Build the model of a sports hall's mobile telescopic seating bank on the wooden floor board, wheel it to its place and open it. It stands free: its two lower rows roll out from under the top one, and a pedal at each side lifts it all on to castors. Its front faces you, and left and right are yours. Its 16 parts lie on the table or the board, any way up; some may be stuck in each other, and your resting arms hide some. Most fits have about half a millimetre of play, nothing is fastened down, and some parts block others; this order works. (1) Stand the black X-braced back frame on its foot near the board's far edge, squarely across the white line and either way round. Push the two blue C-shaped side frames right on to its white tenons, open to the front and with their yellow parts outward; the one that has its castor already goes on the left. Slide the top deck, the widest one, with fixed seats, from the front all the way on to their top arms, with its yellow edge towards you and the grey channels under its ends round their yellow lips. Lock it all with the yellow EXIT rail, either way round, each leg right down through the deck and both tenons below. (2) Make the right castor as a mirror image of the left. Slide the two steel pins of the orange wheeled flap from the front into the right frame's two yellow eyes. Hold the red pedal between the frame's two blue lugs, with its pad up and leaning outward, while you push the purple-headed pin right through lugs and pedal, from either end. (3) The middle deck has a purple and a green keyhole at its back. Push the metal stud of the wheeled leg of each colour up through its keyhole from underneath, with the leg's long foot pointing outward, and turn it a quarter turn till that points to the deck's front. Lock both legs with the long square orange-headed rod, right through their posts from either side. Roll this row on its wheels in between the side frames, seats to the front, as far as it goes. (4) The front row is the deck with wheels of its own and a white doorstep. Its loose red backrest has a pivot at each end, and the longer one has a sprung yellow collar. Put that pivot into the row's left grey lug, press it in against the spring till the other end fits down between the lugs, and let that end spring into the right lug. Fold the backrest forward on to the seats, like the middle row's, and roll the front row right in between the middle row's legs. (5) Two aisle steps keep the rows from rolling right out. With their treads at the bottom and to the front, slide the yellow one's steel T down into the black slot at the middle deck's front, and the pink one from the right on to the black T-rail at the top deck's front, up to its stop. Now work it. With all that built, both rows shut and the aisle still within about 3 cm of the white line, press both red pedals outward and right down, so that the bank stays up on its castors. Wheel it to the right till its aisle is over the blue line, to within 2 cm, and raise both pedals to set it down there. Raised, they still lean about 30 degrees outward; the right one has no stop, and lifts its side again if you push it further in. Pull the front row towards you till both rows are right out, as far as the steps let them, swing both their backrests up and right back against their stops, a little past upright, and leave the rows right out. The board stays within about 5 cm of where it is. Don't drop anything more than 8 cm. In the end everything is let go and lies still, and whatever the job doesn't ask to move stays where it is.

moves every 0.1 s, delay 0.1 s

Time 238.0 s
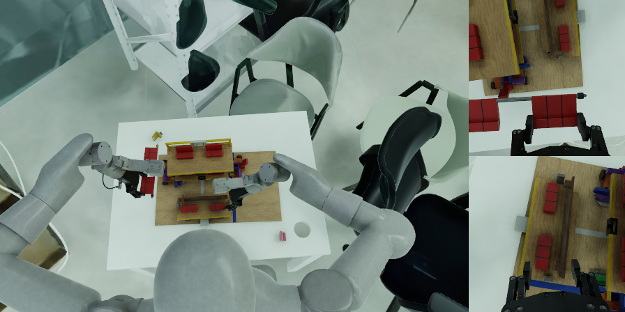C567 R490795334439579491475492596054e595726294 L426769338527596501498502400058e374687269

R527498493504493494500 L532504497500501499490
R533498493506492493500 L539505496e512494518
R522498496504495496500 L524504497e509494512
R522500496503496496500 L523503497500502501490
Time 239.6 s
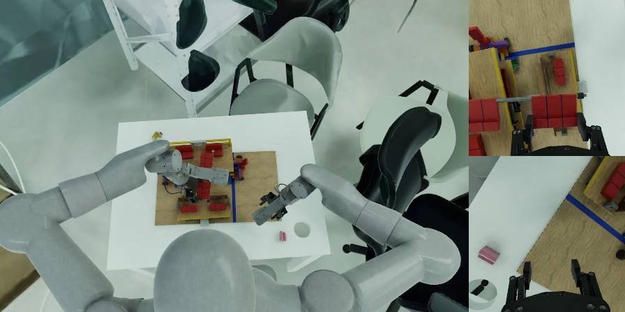C567 R529797324466594494437482576054e611712278 L472775335527596501493503400058e392689293

R527503493504493494500 L531504498500501499490
R533504491504493493500 L539505495
R521502494503496496500 L525504497e515511511
R522502494503495496500 L525503497e516511511
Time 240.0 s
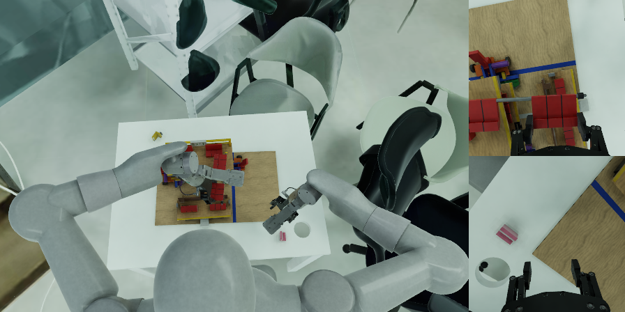C567 R539799321473596497429483568054e614709272 L484776335528596501492504400058e400692299

R527503493504493495500 L531504497500501500490
R533504491505493494500 L539505495
R521503493503496496500 L525504497
R522503492502495496500 L524508496500502499490
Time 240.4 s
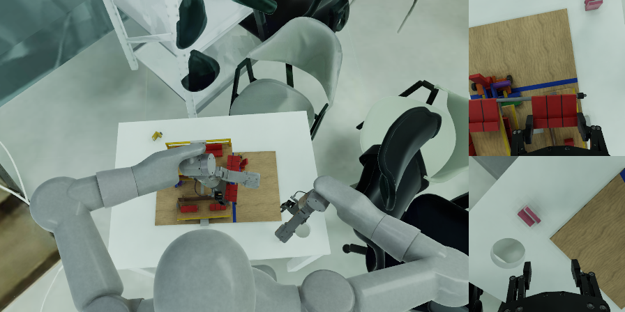C567 R548799320479598500422483560054e616706267 L494778334528596502491504400058e407695303

R528503492504492495500 L529512497
R534504489505492494500 L536515494
R521503492502496496500 L523509496
R508502495 L516517497498502500490
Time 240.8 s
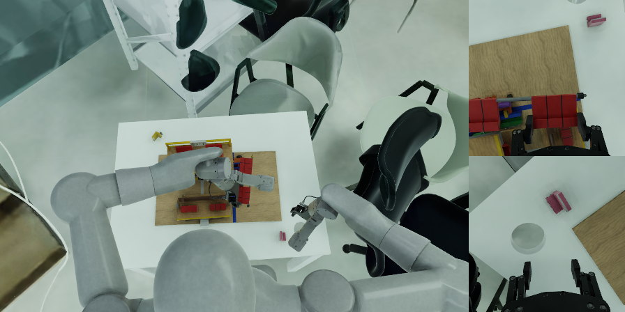C567 R558801317485599505415485551054e618703261 L505782334528596502490505401058e415699307

L516526499
L518534495498502500490
L512521496
L507522497499501500490
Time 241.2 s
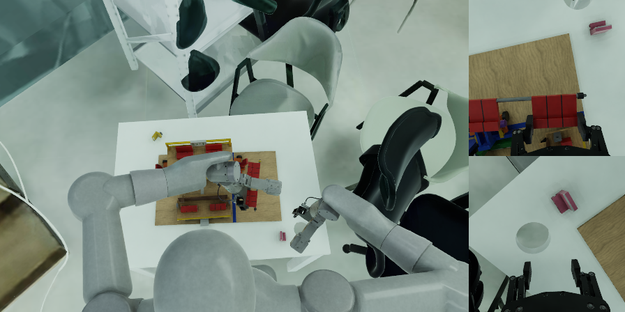C567 R559801317486599504415486551054e618703260 L511793333528596499488503401058e422705308

L507529499499502500490
L507534496
L505524497
L504519498498501500490
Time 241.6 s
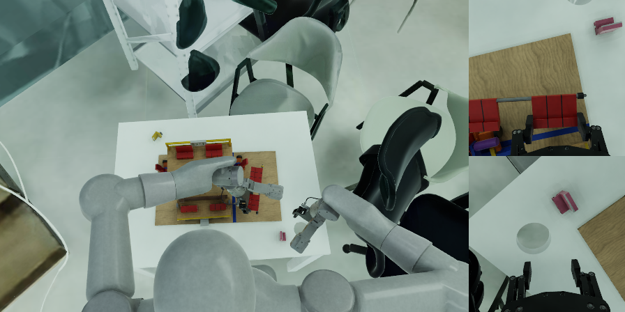C567 R559801316486599504415486551054e618703260 L513802333528596498486502401058e426710308

L504517499
L503516498
L503513497
L503511498
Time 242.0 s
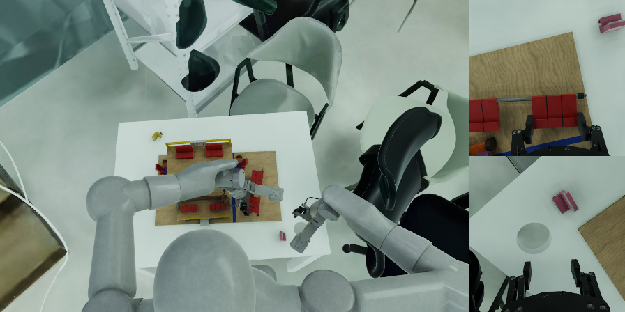C567 R559801316486599504415486551054e618703260 L514808333528596497486501401058e428714308

L503509499
L502508499
L502508499500501500490e502511498
L502508498e503512497
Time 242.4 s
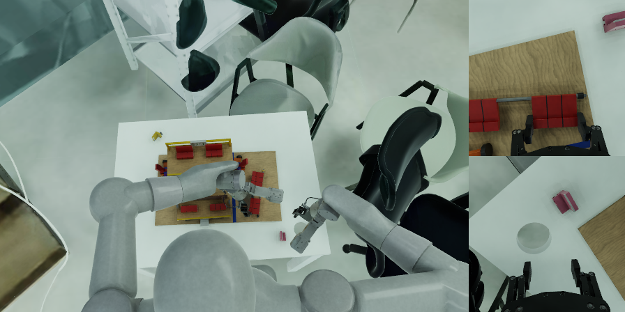C567 R559801316486599504415486551054e618703260 L514812333527596497485502401058e429716308

L503505497
L502502498
L503500499
L503500499
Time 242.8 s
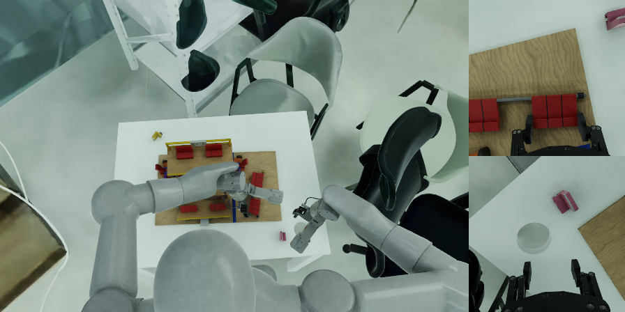C567 R559801316486599504415486551054e618703260 L514814333528596497485501401058e430718307

L502500499
L502500498
L502500498
L502500498
L502500498
L502500498
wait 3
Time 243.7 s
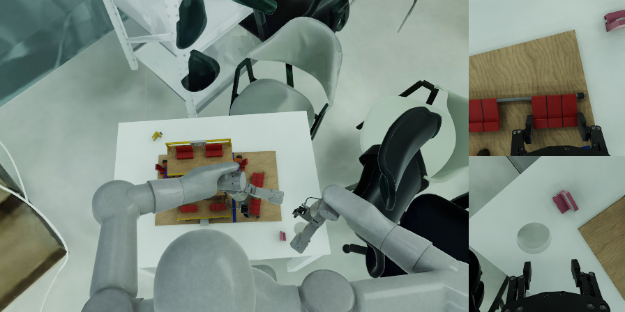C567 R559801316486599504415486551054e618703260 L515814333528596497485501401058e430719307

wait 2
L500503500
L500506500499500501490
L499507500
L499504501
L498502501
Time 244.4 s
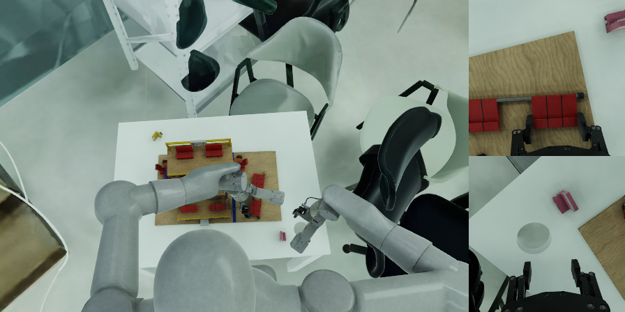C567 R559801316486599504415486551054e618703260 L515815332527596495485500401058e431719307

L498501501
L498501501
L498501501
L498501501
L498501501
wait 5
L500500501500500500514
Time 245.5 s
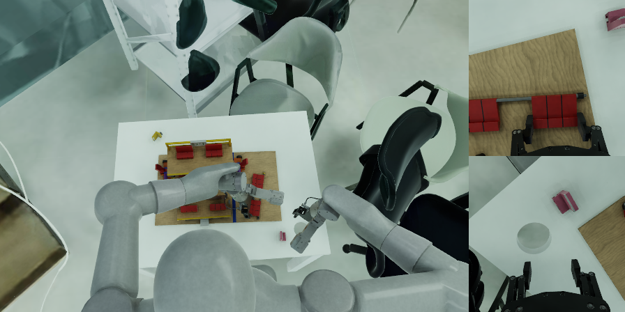C567 R559801316486599504415486551054e618703260 L515816332527596495485500401058e431719307

L500500500500500500513
L500500500500500500511
hold
hold
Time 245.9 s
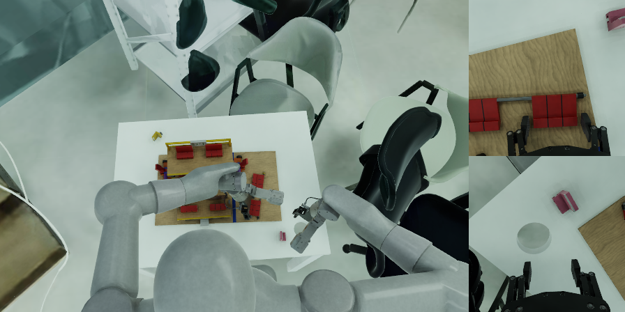C567 R559801316486599504415486551054e618703260 L515816332527596496485500401070e431719307

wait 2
L496486500
L492472501500501500500
L487470500503507502477
L483476496506513505477
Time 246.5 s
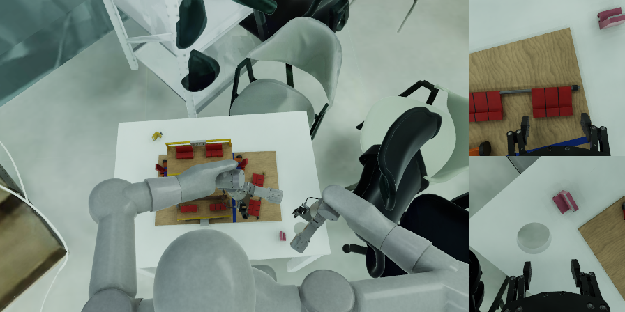C567 R559801316486599504415486551054e618703260 L512809332526596495482500402066e428715308

L481481493507516506484
L481483493508516506500
L481484493508516507500e492479501
L481484492507517507500e493480500
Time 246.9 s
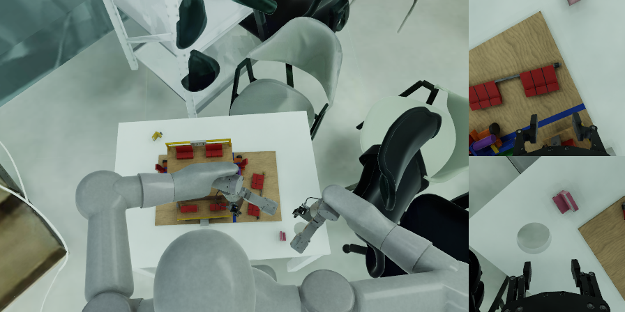C567 R559801316486599504415486551054e618703260 L505802329517598501461508408047e425704309

R486502506505497497512 L484486492506515506500
R473505511509494493512 L484488494506513505500
R468505507507493495508 L488491495505510504500
R467505508507492496500 L487494496505510504500
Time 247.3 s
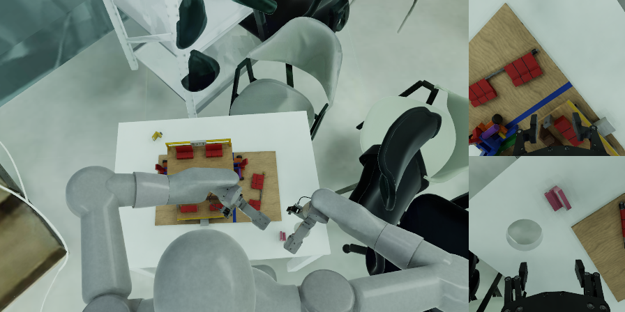C567 R554802319492599512412488546065e617706265 L499797326510599507443511419047e423697309

R466505511509492494500 L486495494505512505500
R468504507507493495500 L487496495504510504500
R467505507507492495500 L488498495505510504500
R465506511510492494500 L485500494506512505500
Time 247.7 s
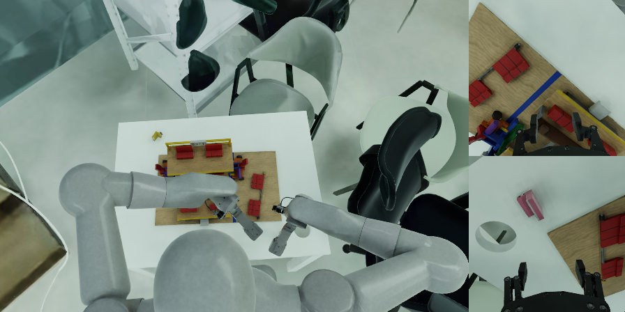C567 R544804323499597523407491537066e612712275 L494795325506599512430513429047e422691308

R467505507508493496500 L488500494504510504500e498495499
R467505506507492495500 L489502495504510504500e498498499
R466506511509492493500 L487505493505512505500
R468505508507493495500e471508534 L488505493504510505500
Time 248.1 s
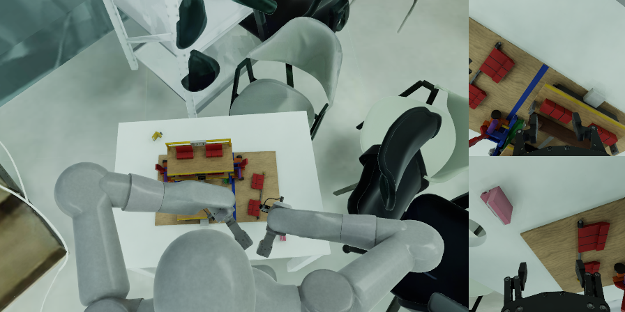C567 R531806329506592537403496525066e602720288 L488796322501598520418512444047e422688307

R467505508507493495500e468504535 L489506494504510504500
R466502516510492493500 L487509494505513505500
R468502511508493495500 L488508493504511505500
R482502503504496498500 L487510493505511505500e501504501
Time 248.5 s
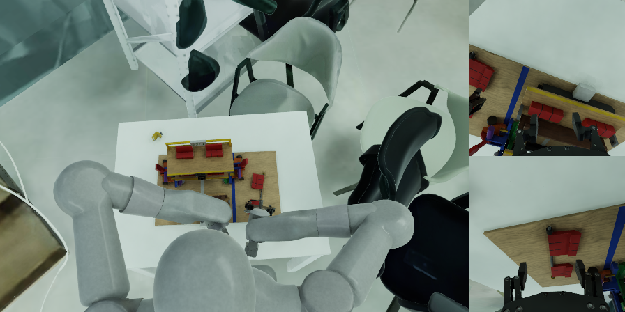C567 R521808331510588546402501518066e591723299 L484799320498597525410510457047e423686307

R493498503 L484514493507514505500e501507501
R498498502e494487509 L482517488505514506500
R498499502e494484511 L485514491505512505500
R497496505 L489511494504510504500e500509501
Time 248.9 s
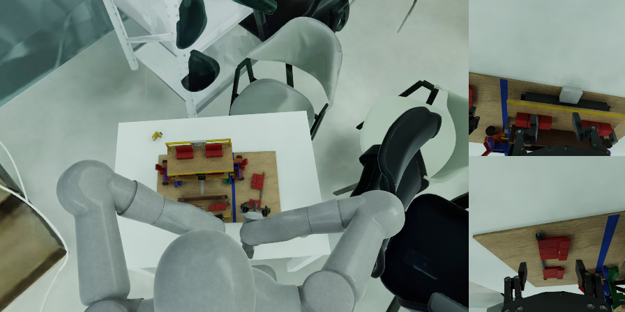C567 R518809331510587548401502516066e586720304 L477804318497593535403506477047e424688308

R498497503 L493506496502506503500e493512501
R498499501e494487508 L494506494501503502500
R498499501e492483510 L495505496502504502500
R497496504 L494506496502505502500
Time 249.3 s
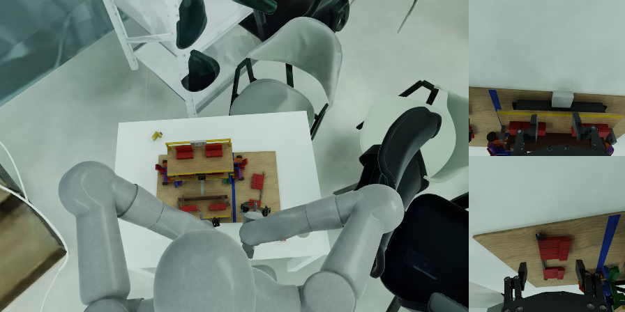C567 R518809331510587548401502516066e584717306 L475806317497592539401503484047e423691308

R497497503 L495506497502505502500e491513500
R498499501e493487507 L495505497502505502500e488516499
R498499501e491483509 L494507494500504502500
R497496504 L496505496500503502500
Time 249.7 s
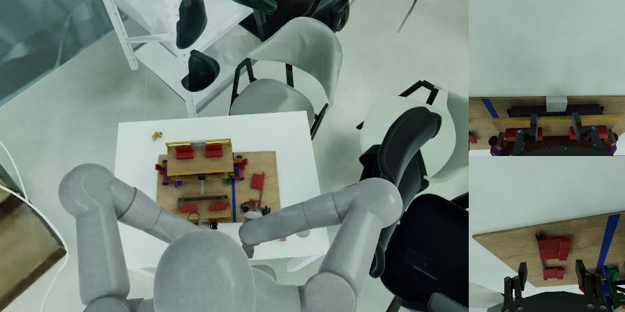C567 R518809331510587548401502516066e582713308 L473808316497591542400501491047e421694308

R497497502 L498502497
R498498500 Le494506499
R498499500 Le493506499
R498499500
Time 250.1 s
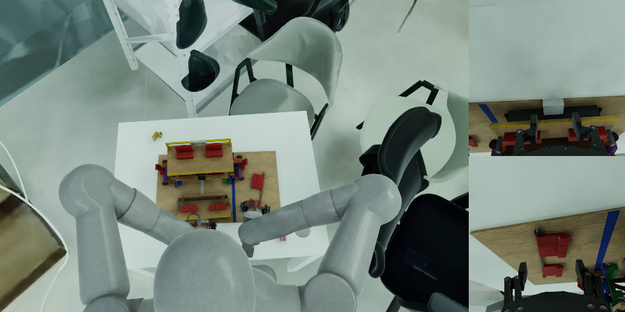C567 R518809332510587549401502516066e580711309 L472809315496591542400499493047e421695308

R498499500
R498499500
R498499500
R498499500
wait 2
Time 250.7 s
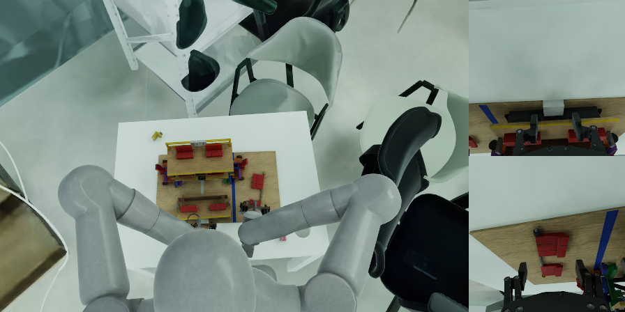C567 R518809332509587549401502515066e580711309 L472809315497591542400499493047e420697308

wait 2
R500506504 L500507502
R500511507 L500512503501500499500
R502512506 L500513503e492519498
R501508502e491493506 L500508501e489517497
R501506502e489490507 L499508500
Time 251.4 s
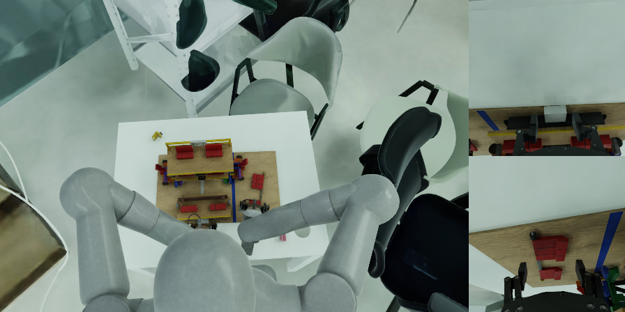C567 R518813333509587548401502516066e579711310 L472813316497590543400500494047e419701308

R500503507 L500507502
R501504505 L499508503
R501504502 L500505502e492511497
R501505501 L500502500500500500460e490511497
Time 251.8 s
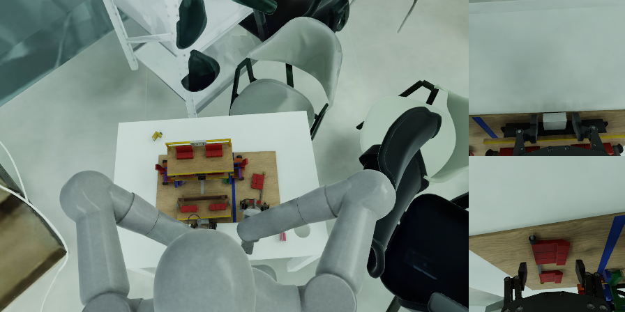C567 R518813335509587549401502515066e577710311 L472815317497590543400500494047e417704307

R501506503e494498503 L499501499499499500460
R501506502e494497503 L500501500500500500466
R500502504501500500460 L500501501500500500471
R501501502501500500460 L500501501500500500471
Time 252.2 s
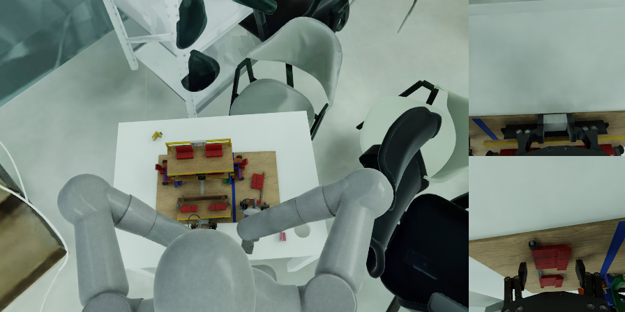C567 R518815336509587549401502515055e575709312 L472815316497590543400500493030e415706306

R501501501500500500460 L500500500500500500471
R500501500500500500460
R500500500500500500460
R501500500500500500460
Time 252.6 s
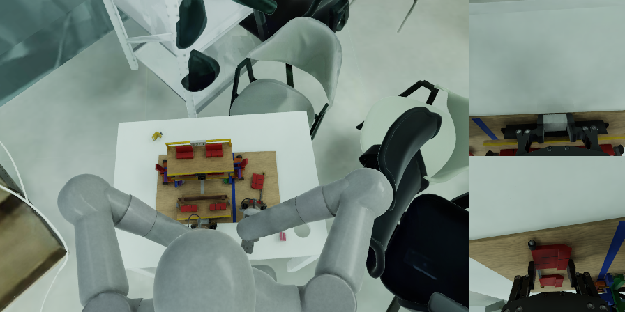C567 R518815336509587549401502515043e576709312 L472815316497590543400500493030e415706306

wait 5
R500486501500499500490
R500472501500498500490
R499454504500491500490
R499443505500485500490
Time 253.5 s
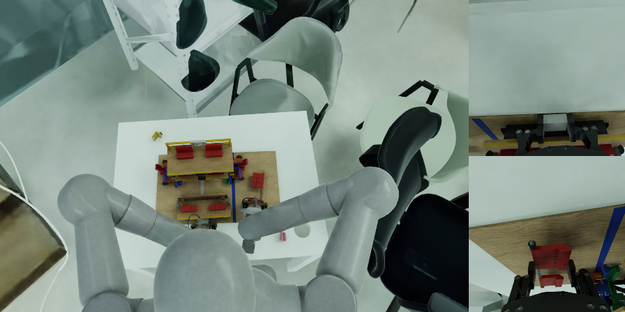C567 R518808335508587548401502511043e579704311 L472815316497590543400500493030e415706306

R499438508501483500490
R499438508502482501490
R495448506502482501490
R493457504501482500490
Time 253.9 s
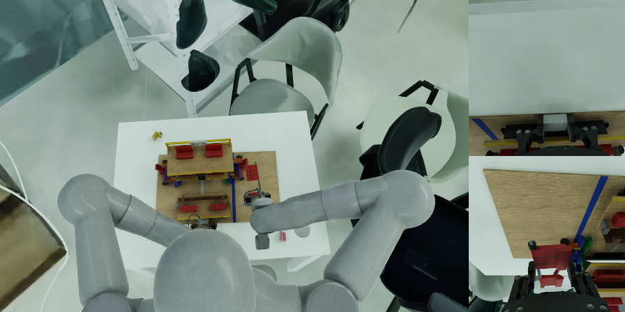C567 R517784336493588548402503482043e590688303 L472815316497590543400500493030e415706306

R489470501500482500490
R486478501501482501490
R484487499501481500490
R483492496500481500490
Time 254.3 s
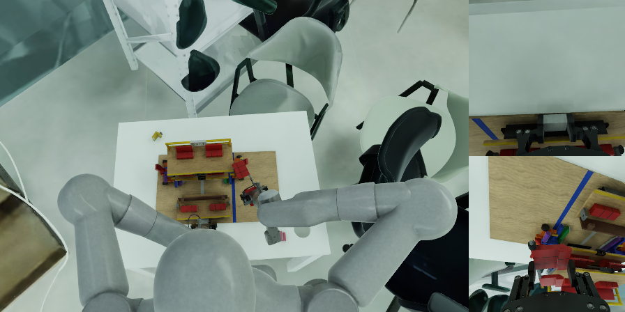C567 R512776335482588544409503458043e595682297 L472815316497590543400500493030e415706306

R482497495500482500490e501503500
R482500496500482499490e499506503
R481504494499482499490
R480504494499481500490
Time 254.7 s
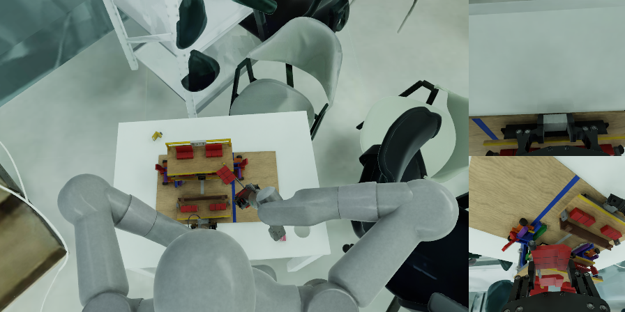C567 R505775332471588538424503435043e595681297 L472815316497590543400500493030e415706306

R480506493499481500490
R481507494499481499490
R481511494499481499490
R482514495500481499490
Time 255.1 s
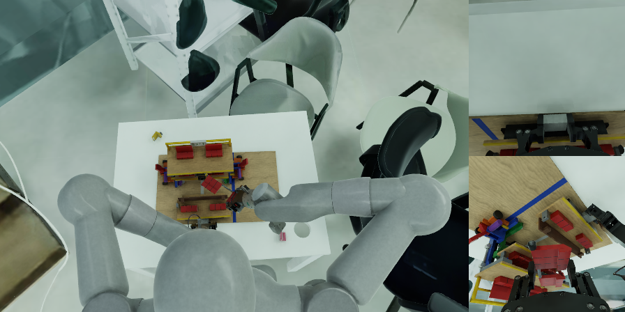C567 R496778329461589526448502414043e591682301 L472815316497590543400500493030e415706306

R484518494499481499490
R485520493498481499490
R485523494499481499490
R485526494499481499490e483515515
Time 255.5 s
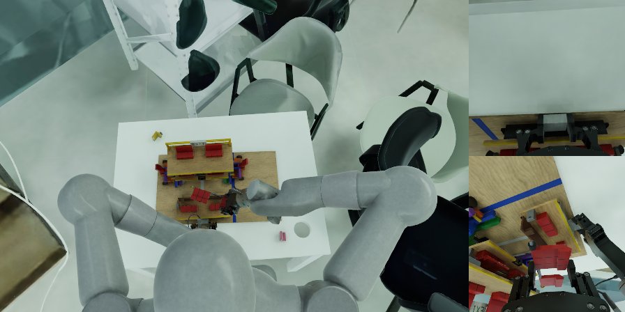C567 R489785327457589514474502403043e585684306 L472815316497590543400500493030e415706306

R487526494499483499490e484516514
R489523495498486500490
R490518496499488500490
R494510498500494499490
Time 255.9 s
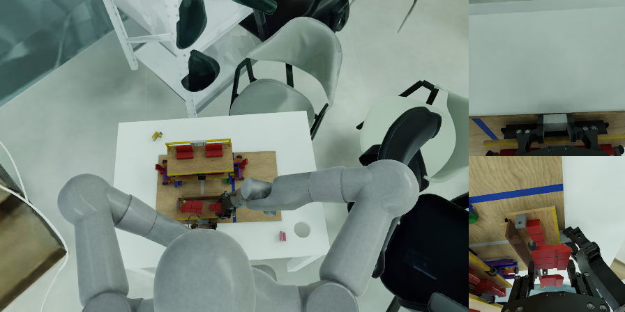C567 R485794325455589503496501400043e579688310 L472815316497590543400500493030e415706306

R495508500500496500490
R496509502499496500490e496510503
R497510502499496500490e497511503
R496509500500497500490
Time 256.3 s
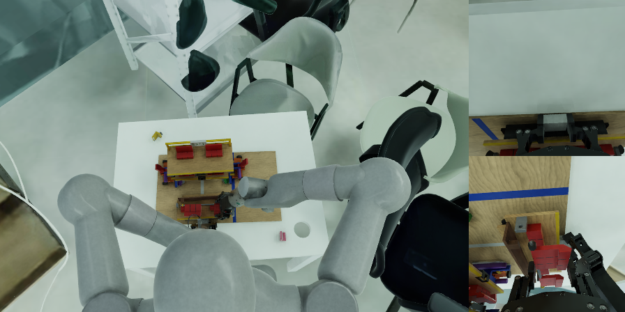C567 R484797325456590500501501400043e577690311 L472815316497590543400500493030e415706306

R496507501500497500490
R496507501500497500490
R496508502500497500490
R497506500
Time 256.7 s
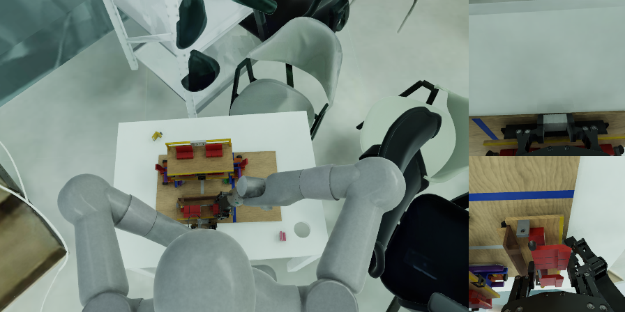C567 R483800326456590499505501400043e575692312 L472815316497590543400500493030e415706306

R498503500e501507500
Re502506500
hold
hold
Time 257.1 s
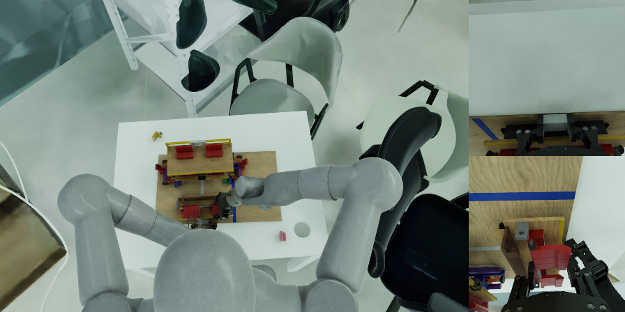C567 R483801325456590498507501400043e574694313 L472815316497590543400500493030e415706306

hold
R499501503
R498502505
R497502505
R496502504
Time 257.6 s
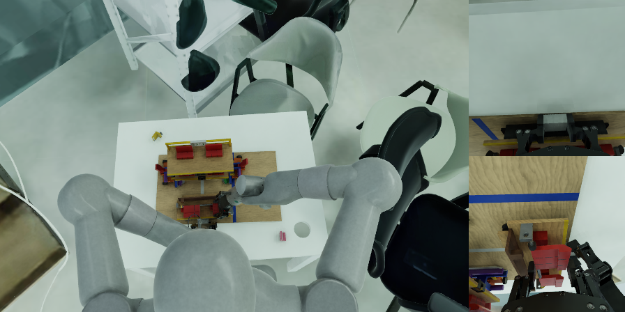C567 R483801327456590498506501400043e574694313 L472815316497590543400500493030e415706306

R497503505
R497502504
R498501502
R498500500
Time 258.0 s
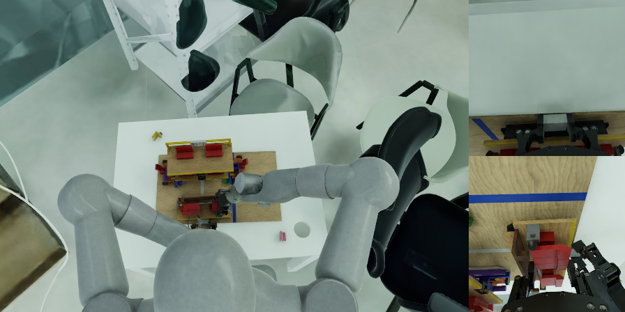C567 R482802329456590498506501400043e573695313 L472815316497590543400500493030e415706306

hold
R498500499
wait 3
R496500500
R494500500
R494500499
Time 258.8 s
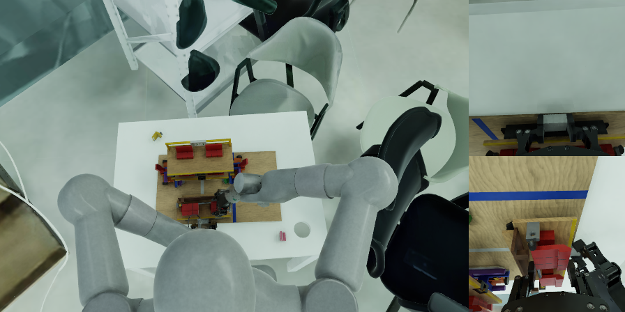C567 R481802329456590498507501400043e572695314 L472815316497590543400500493030e415706306

R494500499
R496500499
R498500499
hold
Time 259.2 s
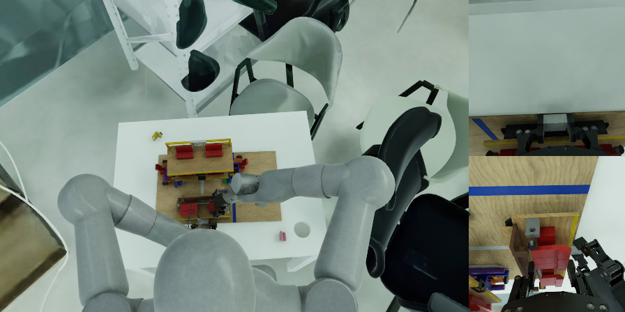C567 R479802329456590498507501400043e571695314 L472815316497590543400500493030e415706306

hold
R497500499500501501490
R495500499
R495500499
R495500500500500501490
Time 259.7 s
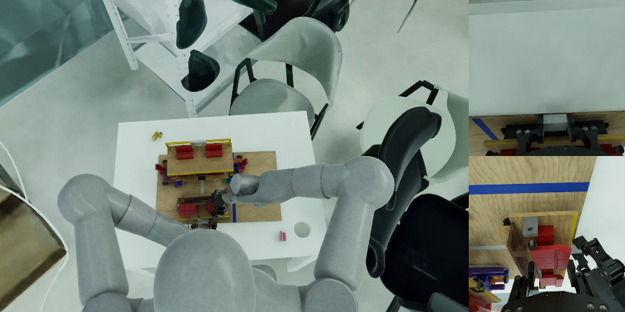C567 R478803328455589498505501400043e571696314 L472815316497590543400500493030e415706306

R496500500
R497500500
R497499500
R497499500
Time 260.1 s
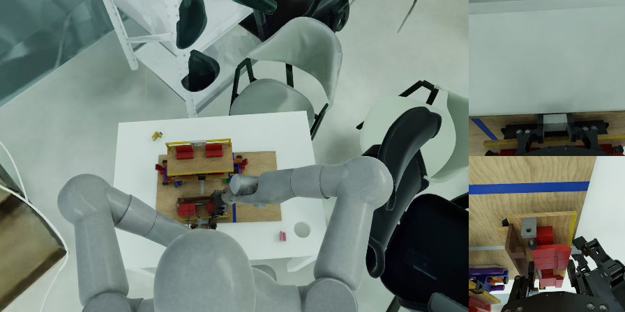C567 R478803328455589498505501400043e571697314 L472815316497590543400500493030e415706306

R497498500
R497498500
R497498501
R497498501
R497501501500499504490
R497503502500499506490
R498502501500499505490
R498499501
R498498501
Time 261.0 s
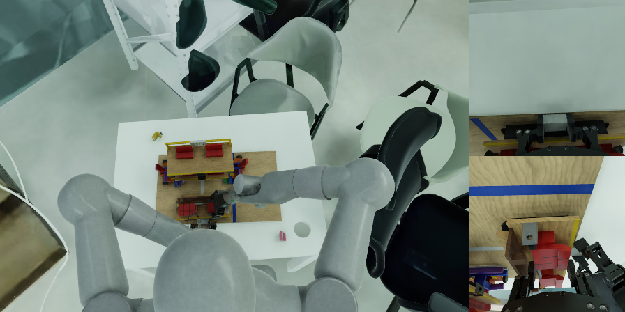C567 R478804329451587497506501400043e572698314 L472816316497590543400500493030e415706306

R498498500
R498498500
R498498500
R498498500
R498498500
R498498500
R498498500
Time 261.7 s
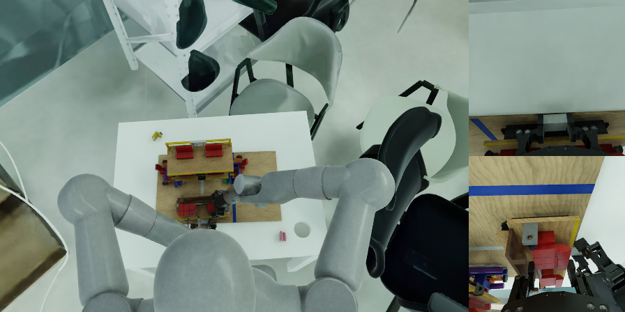C567 R478804329451587497507501400043e572698314 L472816316497590543400500493030e415706306

R501499500
R504499501
R506500501
R509501501
R507501501
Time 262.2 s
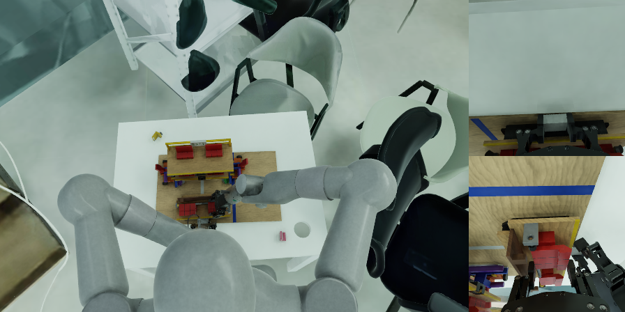C567 R479804329450586497507501400043e573698313 L472815316497590543400500493030e415706306

R504501501
R503501501
R503501501
R503501501
R503501501
R503501501
R503501501
R505501501
R507501501500500500490
